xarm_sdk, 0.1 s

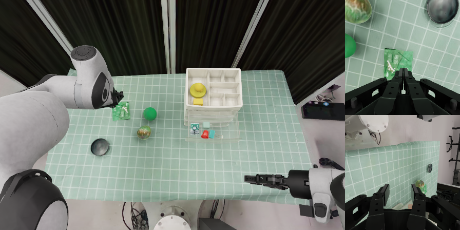R 282 -242 228, 9 75 -66, 5 66 75, 38. L 580 294 128, -1 7 -100, -27 96 7, 1. Camera 233 5 869, 38 3 -92, 4 -100 -1
right.set_servo_cartesian([281.6, -242.1, 227.7, 131.3, 1.1, 174.1])
right.set_gripper_position(382)
left.set_servo_cartesian([580.2, 294.3, 128.1, 176.2, 0.3, -164.1])
left.set_gripper_position(13)

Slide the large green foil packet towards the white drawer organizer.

right.set_servo_cartesian([255.4, -245.1, 192.9, 125.2, 1.3, 173.7])
right.set_gripper_position(383)
left.set_servo_cartesian([609.0, 301.5, 104.8, 175.5, -0.1, -170.6])
left.set_gripper_position(0)
